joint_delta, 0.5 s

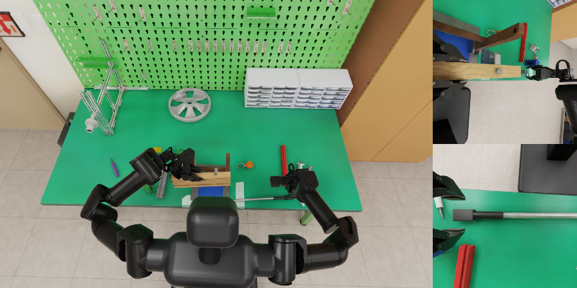R joints -23 -61 41 -97 24 20 81, 413 -397 70, -3 1 -100, 100 8 -3, 48. L joints -42 51 -38 -127 37 62 -55, 395 76 286, 2 -73 -69, -100 -7 4, 28. Camera -151 -29 1428, 54 2 -84, 4 -100 0

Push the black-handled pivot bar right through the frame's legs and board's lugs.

R500500500500500500500501 L433455432547452480444487
